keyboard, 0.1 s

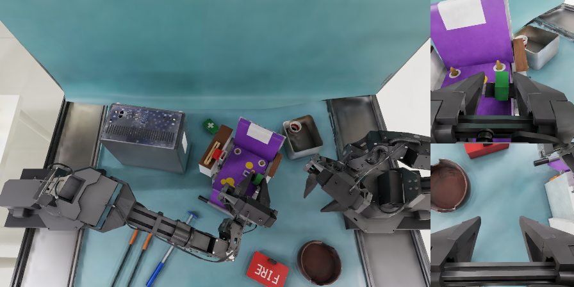R 252 659 144, -35 87 -36, -73 -1 68, 45. L 112 690 210, 42 19 89, 87 20 -46, 34. Camera 860, 0 91 42, 100 0 0

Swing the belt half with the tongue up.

R> x1 L> x27
